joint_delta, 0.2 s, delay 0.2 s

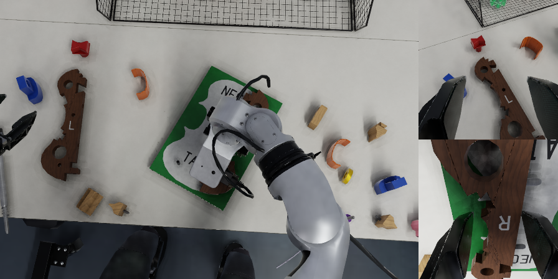R joints -92 -23 82 41 -6 -30 77, 320 -30 53, 0 -1 -100, 29 96 -1, 44. L joints 13 66 47 -17 -55 55 -32, 280 305 162, 82 -24 -52, -28 -96 0, 54. Camera 144 -33 823, 22 5 -97, 21 -98 0

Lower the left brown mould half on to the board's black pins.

R498351465315569628505516 L387356430369367706881499
